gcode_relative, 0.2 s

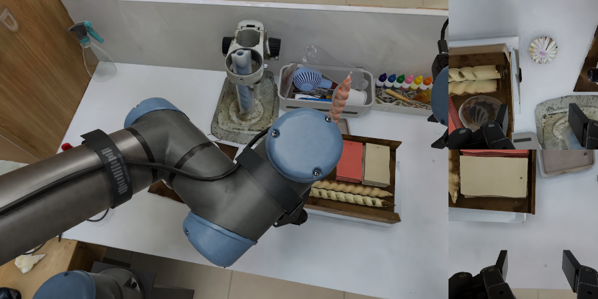R 434 -339 189, -4 8 -100, 100 -1 -4, 57. L 312 -35 187, 30 4 -95, 7 100 6, 63. Camera 74 -14 753, 42 16 -89, 17 -98 -9

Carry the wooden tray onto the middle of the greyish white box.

T1 G91 G1 X0.1 Y-11.1 Z5.4 A0.0 B0.0 C-0.2 S87.5
T2 G91 G1 X-5.6 Y8.4 Z5.0 A0.0 B0.0 C0.0 S87.6
